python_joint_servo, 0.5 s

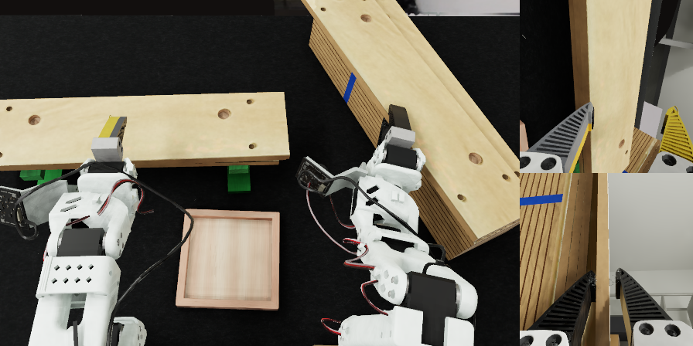R joints 11 -3 65 -56 -1, 271 -173 138, 98 -20 -9, 7 -9 99, 8. L joints -8 -51 61 30 2, 219 126 125, 78 3 -63, 63 2 78, 46. Camera -13 -6 573, 43 -3 -90, 0 -100 3
right.servo_j([0.191, -0.056, 1.126, -0.974, -0.010])
right.gripper.move(0.008)
left.servo_j([-0.140, -0.895, 1.063, 0.522, 0.041])
left.gripper.move(0.046)

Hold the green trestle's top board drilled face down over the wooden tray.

right.servo_j([0.196, -0.057, 1.104, -1.007, -0.003])
right.gripper.move(0.000)
left.servo_j([-0.141, -0.866, 1.046, 0.550, 0.039])
left.gripper.move(0.047)
